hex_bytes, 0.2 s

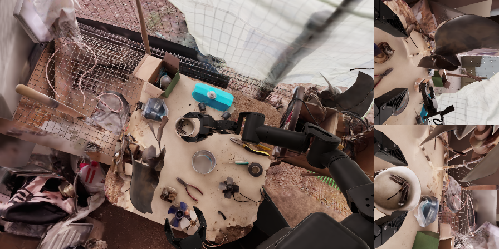R -37 1018 240, -89 44 9, 10 -1 100, 98. L -42 897 -117, -38 26 89, 92 0 39, 108. Camera 1088, -1 97 24, 100 1 0

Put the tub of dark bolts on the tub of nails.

7DB8008188008008004D5800800800800800800000
